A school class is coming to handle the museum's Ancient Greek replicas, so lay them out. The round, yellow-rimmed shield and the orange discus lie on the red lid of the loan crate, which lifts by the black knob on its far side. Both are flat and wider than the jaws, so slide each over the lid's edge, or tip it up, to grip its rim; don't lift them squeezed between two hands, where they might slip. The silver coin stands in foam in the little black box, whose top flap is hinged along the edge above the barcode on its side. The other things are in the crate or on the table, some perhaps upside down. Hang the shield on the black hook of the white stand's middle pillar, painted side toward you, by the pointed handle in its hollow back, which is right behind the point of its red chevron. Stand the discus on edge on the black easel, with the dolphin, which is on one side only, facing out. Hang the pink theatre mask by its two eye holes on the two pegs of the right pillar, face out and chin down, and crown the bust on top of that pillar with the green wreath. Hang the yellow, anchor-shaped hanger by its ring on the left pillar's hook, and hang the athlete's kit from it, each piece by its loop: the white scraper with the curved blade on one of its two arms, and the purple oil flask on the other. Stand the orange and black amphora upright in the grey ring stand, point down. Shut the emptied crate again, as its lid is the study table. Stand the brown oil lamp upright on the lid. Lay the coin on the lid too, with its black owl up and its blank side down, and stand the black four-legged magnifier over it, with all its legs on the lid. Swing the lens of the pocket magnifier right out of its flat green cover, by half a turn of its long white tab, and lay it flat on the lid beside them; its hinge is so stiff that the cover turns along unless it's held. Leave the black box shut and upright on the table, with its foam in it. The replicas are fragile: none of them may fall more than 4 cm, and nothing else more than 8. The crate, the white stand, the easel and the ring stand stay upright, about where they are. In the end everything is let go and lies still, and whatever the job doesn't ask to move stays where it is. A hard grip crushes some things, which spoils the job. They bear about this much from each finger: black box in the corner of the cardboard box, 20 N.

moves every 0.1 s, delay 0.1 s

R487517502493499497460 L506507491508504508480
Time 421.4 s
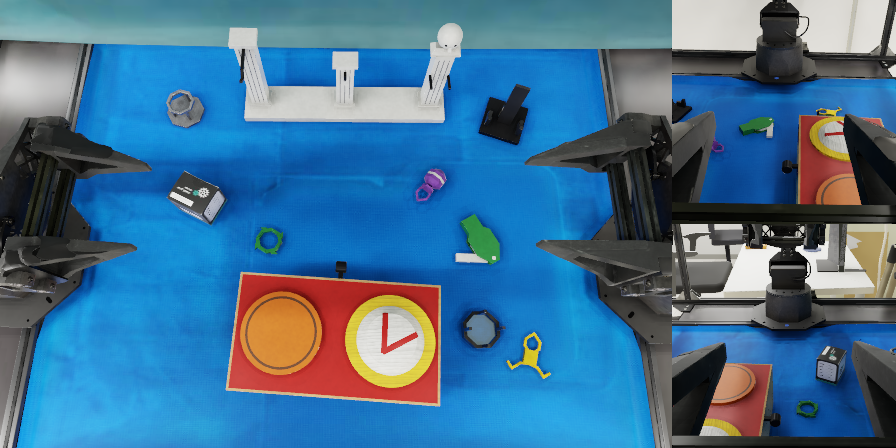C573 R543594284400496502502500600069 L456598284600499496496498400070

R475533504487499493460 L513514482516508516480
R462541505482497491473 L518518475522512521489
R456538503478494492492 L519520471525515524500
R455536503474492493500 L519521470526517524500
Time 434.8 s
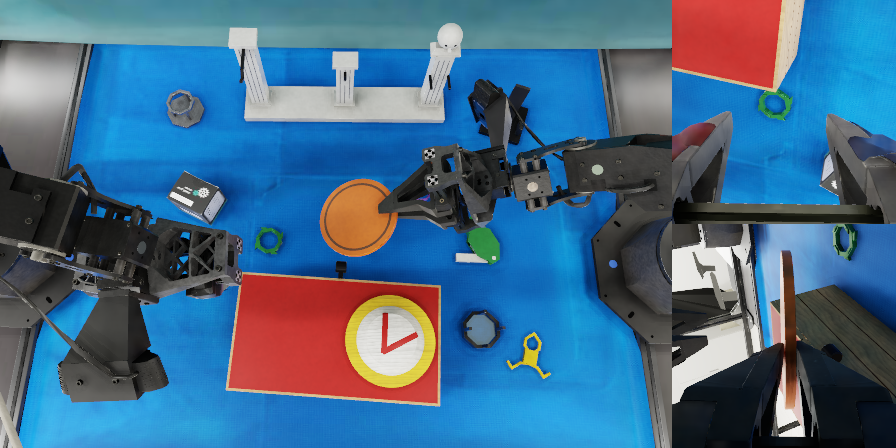C573 R516635297410543499543590491005 L461629274524597496403524494051

R545503535488534484496 L462487537498487476500
R539500538486534485496 L466489534499487477500
R537503537483532485496 L482495521500492486500
R536505537481532485496 L497499509500496495500
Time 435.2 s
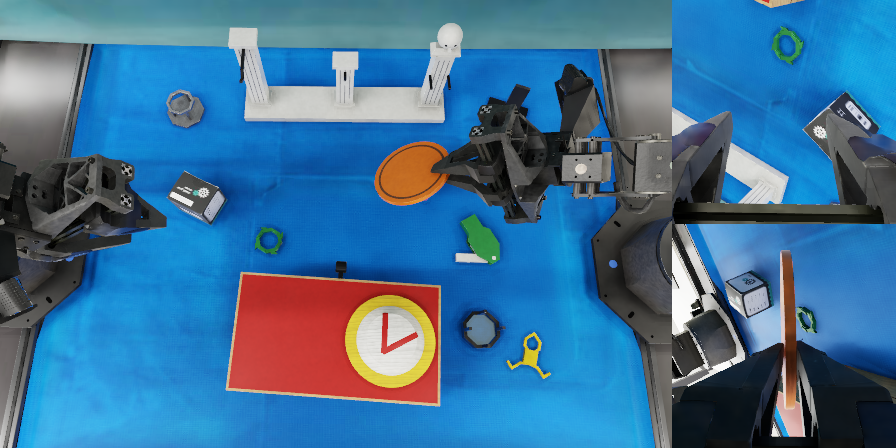C573 R532634309425560527547578459005 L447622286553585499417552481051

R534508536479532485496 L503503502
R532511534478531484496 L503504501
R530510533477530486496 L504505501
R529510534476530487496 L504505501
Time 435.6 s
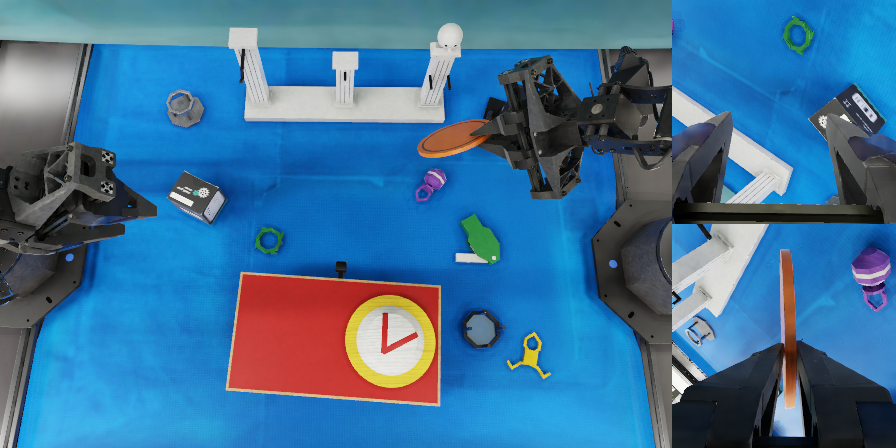C573 R545635321449579534536556425005 L447621287557582500419555480051

R528510533475529488496 L504505501
R528510532473529489496 L504505501
R527509531472528491496 L503504501
R526509530471527493496 L502502501
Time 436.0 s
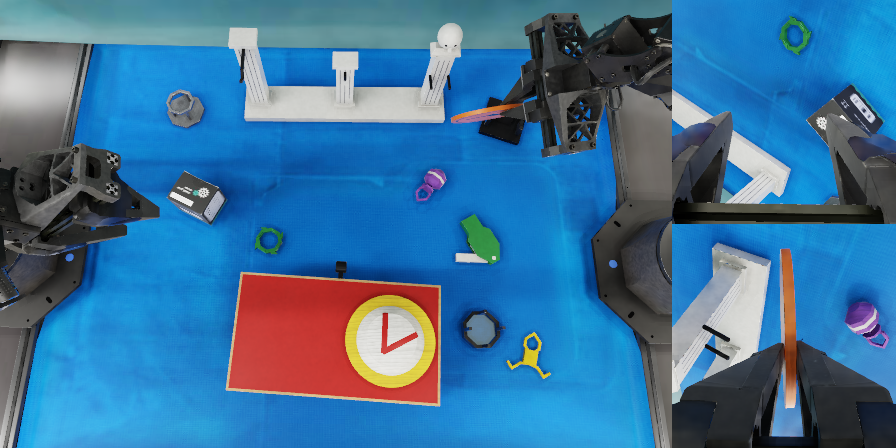C573 R556637331470593522510526404005 L447622287555583500418554480051

R525509530470526496496
R525509529469525498496
R524509528470524500496
R522508526471522501496 L501498500
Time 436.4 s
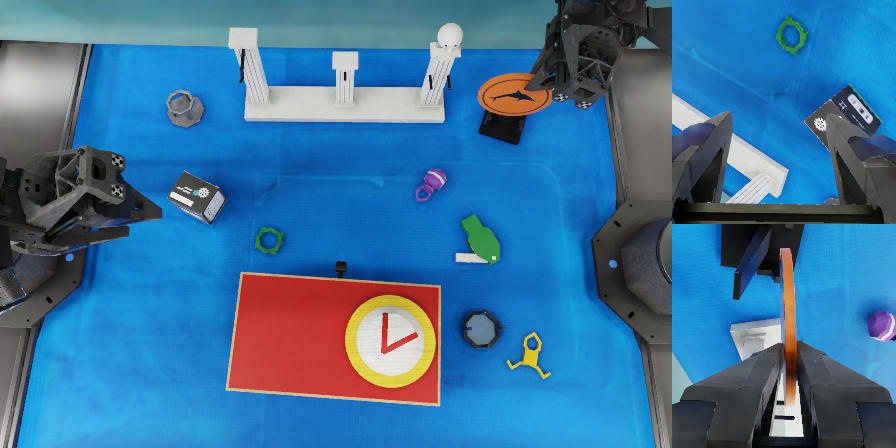C573 R566638341476597497479492403005 L447623287554584500418553480051

R513508515481513501496 L501498501
R505507504489505500496 L501498500
R498506499495501500496
R498505500497500499496
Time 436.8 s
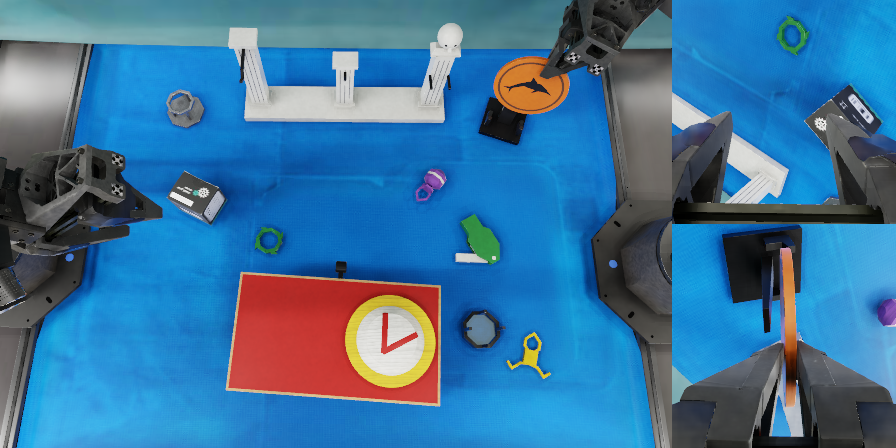C573 R571639345473595483465474410005 L447622287554584500418553479051

R498505501
R498505501
R498505502
R498505501
R498504501
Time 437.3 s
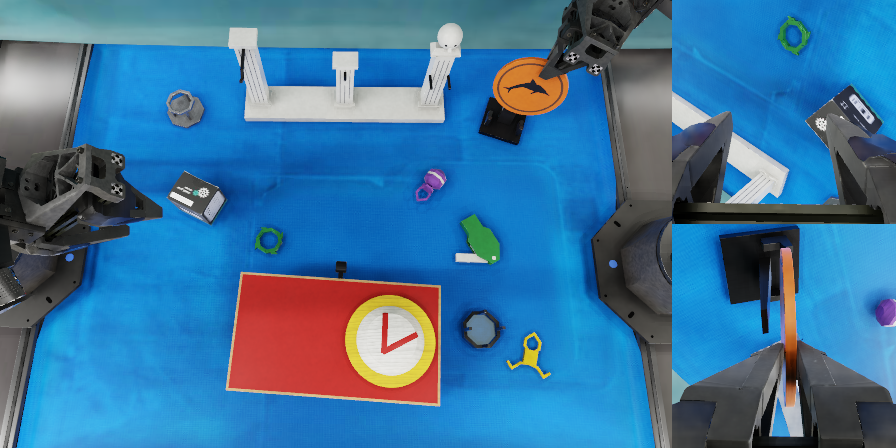C573 R571639345474595482465473410005 L447622287555584500418553479051

R498503500
hold
hold
hold
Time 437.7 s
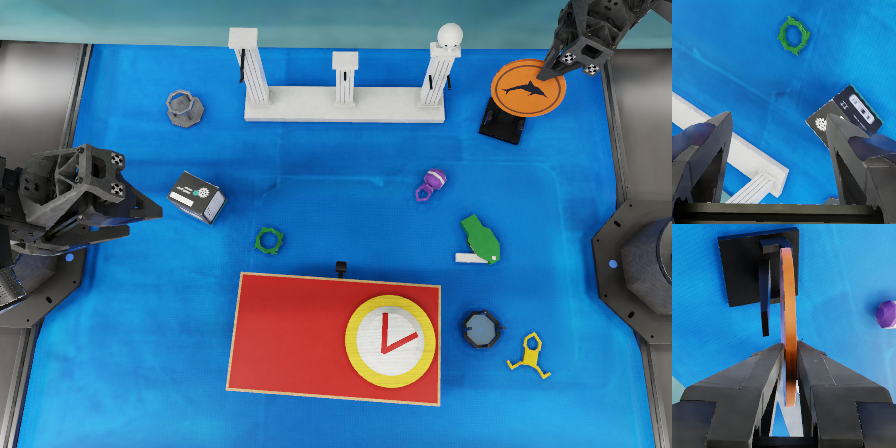C573 R570640345474595480465472411005 L447622287555584500418553479051

hold
R500507502498499501496
R501514504497499502496
R502518503497499501496
R503518500498500501496
R503516497
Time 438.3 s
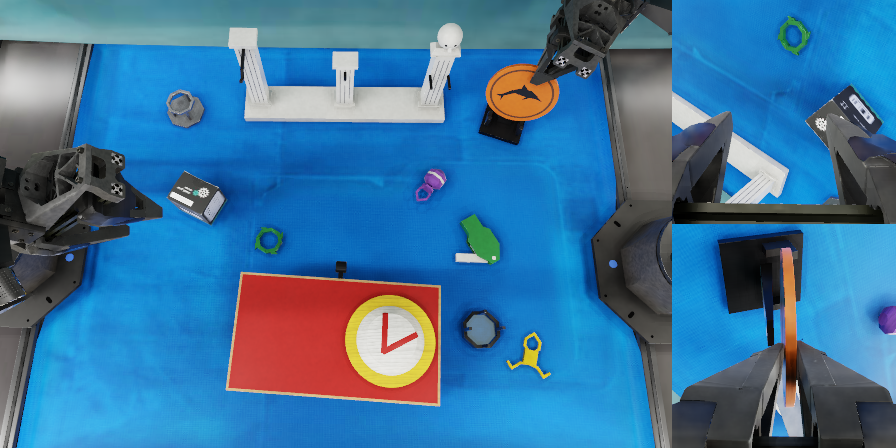C573 R570644346474594477467469411005 L447622287555584500418553479051

R502513495499500500496
R502506499
R501501502501499501496
R502500502
